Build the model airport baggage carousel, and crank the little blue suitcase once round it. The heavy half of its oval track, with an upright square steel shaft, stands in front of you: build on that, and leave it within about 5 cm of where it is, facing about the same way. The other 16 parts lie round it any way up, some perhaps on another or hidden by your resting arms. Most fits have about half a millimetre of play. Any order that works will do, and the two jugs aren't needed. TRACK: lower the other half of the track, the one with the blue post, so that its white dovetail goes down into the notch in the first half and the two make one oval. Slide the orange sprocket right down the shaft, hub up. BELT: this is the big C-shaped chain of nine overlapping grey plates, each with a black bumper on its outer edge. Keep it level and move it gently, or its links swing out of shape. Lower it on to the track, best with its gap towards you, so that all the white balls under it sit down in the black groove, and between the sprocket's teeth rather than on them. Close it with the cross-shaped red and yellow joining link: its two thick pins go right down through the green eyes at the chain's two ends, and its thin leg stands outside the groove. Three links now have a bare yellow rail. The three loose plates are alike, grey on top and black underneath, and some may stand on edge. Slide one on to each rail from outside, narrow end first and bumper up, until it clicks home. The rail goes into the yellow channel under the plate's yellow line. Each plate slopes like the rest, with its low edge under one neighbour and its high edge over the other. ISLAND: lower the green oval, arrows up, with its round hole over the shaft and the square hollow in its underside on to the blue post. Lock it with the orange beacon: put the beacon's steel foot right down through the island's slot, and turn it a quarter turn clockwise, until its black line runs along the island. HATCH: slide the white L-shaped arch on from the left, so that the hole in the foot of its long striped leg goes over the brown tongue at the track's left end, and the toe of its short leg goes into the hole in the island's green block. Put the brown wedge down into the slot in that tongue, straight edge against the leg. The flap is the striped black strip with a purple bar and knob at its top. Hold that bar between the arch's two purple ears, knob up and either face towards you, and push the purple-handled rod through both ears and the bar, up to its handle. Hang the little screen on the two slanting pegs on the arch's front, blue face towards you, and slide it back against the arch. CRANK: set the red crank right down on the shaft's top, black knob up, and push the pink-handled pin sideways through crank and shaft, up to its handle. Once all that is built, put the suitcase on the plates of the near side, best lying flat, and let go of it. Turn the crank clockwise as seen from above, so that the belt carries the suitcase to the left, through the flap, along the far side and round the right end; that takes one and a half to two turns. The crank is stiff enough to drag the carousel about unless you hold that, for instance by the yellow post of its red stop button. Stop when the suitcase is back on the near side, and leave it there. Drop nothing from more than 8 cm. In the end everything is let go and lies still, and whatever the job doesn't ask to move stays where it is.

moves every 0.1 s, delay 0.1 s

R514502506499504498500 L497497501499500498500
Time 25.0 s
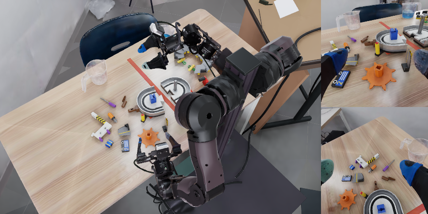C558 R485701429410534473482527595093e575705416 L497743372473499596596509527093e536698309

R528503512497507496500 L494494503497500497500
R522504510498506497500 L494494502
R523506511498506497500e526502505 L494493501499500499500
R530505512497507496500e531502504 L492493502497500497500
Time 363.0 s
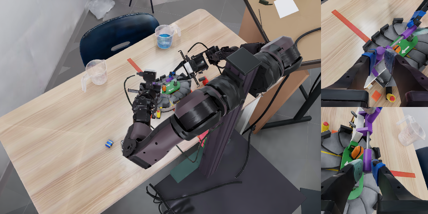C558 R514742439413542473454453575011e599695431 L496737427517550585598498481012e489695333

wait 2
R498500498
R495500496
R493500494
R492500494501500499490
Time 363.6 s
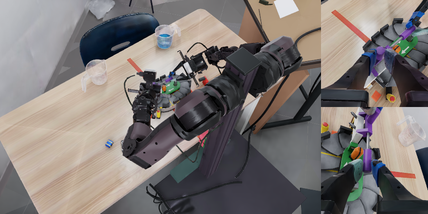C558 R512742438413542472453453575011e598695431 L496737427517550585598498481012e489695333

R492500494
R492500494
R493500496 L500500500500500500514
R493500496 L500500500500500500505
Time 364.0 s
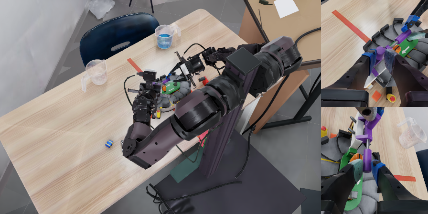C558 R510742436414543473453453575011e597696431 L496737427517550585598499481014e489695333

R493499495
R495499496
R495500497
R494500496
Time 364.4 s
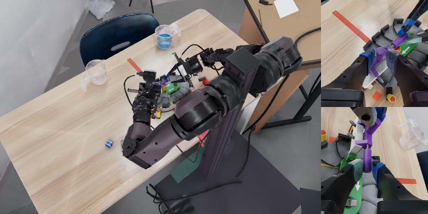C558 R508742435414543473453453574011e595696431 L496737427517549585598499481016e489695333

R494500496
R495500496
R497500498
R498499498
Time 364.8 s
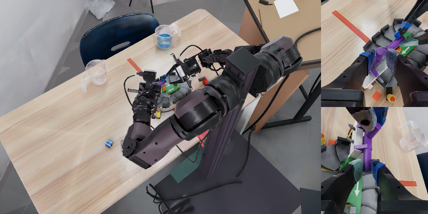C558 R506742434414543473453453574011e594697430 L496737427517549585598499481016e489695333

R498499498
R498500499
hold
R499499498
R499499498
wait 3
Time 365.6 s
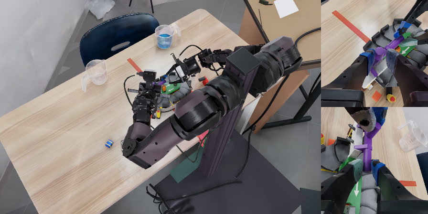C558 R506742434414543473453452574011e594697430 L496737427517549585598499481016e489695333

hold
R500500500 L501500501
R500500499500500501514 L501500501500500500506
R501500499500500501512 L500500500500500501506
R501501500500500500508
R501499504
R501498504
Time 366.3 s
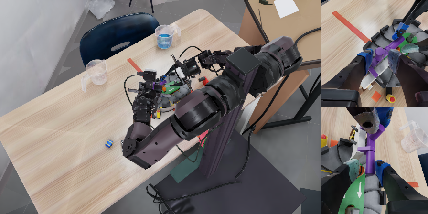C558 R506743432414543472452453574022e595697430 L496737427517549585598499481022e489695332

R500498504
R507495505 L498496493
R514492507 L497492486
R513494507 L496495487
R517489507 L495488484
R522481507 L495479480
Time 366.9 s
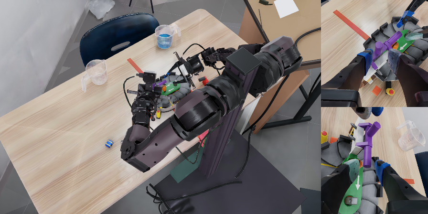C558 R510739434414543472453452574022e599695431 L496733423518549585598499480022e488692329

R517487507 L495485485
R509498505 L496496493
R503501500
hold
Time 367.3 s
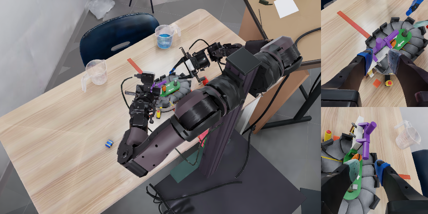C558 R514736436414543473453452574022e604692432 L495729419517550585598500481022e486688325

hold
hold
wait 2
L497503496497496497540
L494506492494492494540
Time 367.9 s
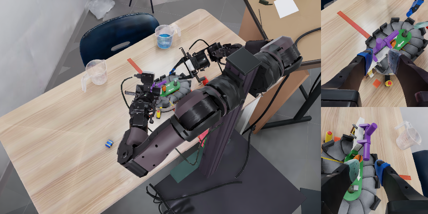C558 R515736436414543473453452574022e604692432 L494729418516550585598497483036e486688324

L491509488491490492536
L490510486490488490517
L489510485489487490506
L490511485489487490500
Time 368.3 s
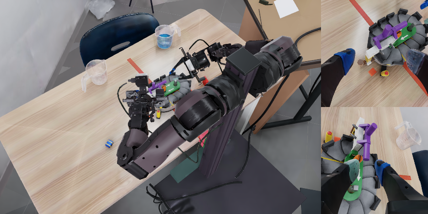C558 R514736436414543473453452574022e604692432 L491733413510561579598482501072e487687322

L489510485489487491500
L489510485489487490500
L489509485489487490500
L488510485489487491500
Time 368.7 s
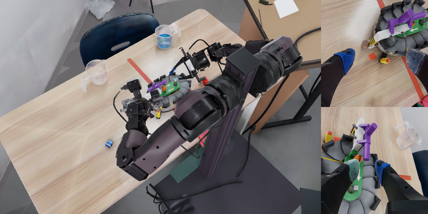C558 R514736436414543473453452574022e604692432 L487737407505571570592470524072e487685321

L488510485489487491500
L488510485489487490500e506507499
L488510486490487490500e508510499
L490511487490486490500
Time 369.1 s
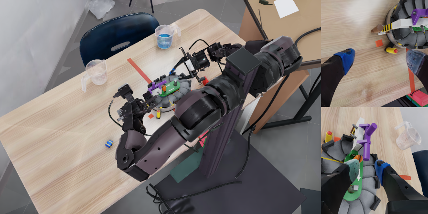C558 R514736436414543473453452574022e604692432 L481740401503581559581464545072e487686321

L492513486489486489500
L490510487490486490500
L488509488490487490500e507513505
L488509488490487490500e508516507
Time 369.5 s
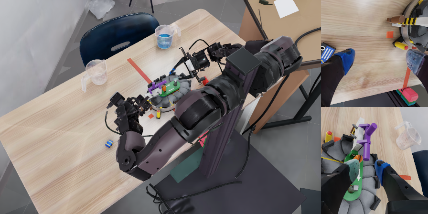C558 R515736436414543473453452574022e604692432 L478745394507589545565462566072e488688322

L490510489490485490500
L492511487489486489500
L489509489490487490500
L488509488490487490500e504512512
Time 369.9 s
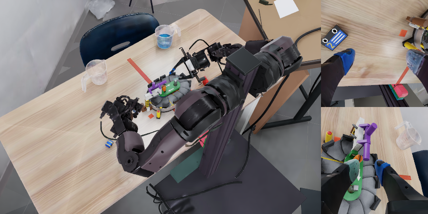C558 R515736436414543473453452574022e604692432 L473749388513594532545466583072e490692325

L490510488490487490500e505513514
L491510490491485490500
L491510489490486490500
L488509489489487491500
